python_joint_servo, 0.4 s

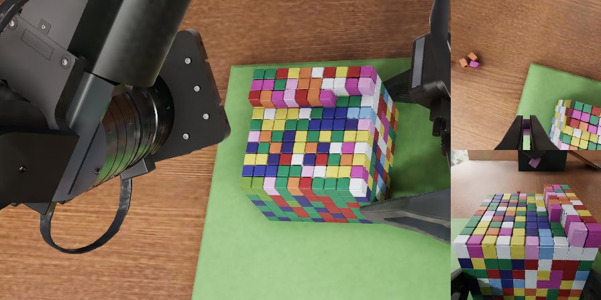R joints 15 135 48 58 -74 -28, 326 10 28, -2 99 -14, 100 2 0, 81. L joints -32 89 52 -27 -25 -44, 331 131 102, 55 15 -82, 30 -95 3, 6. Camera 25 -203 698, 37 41 -83, 18 -91 -37
right.servo_j([0.269, 2.353, 0.835, 1.010, -1.292, -0.496])
right.gripper.move(0.081)
left.servo_j([-0.553, 1.545, 0.906, -0.479, -0.429, -0.769])
left.gripper.move(0.006)

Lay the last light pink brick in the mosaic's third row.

right.gripper.move(0.078)
left.servo_j([-0.773, 1.482, 0.666, -0.053, -0.724, -0.666])
left.gripper.move(0.003)
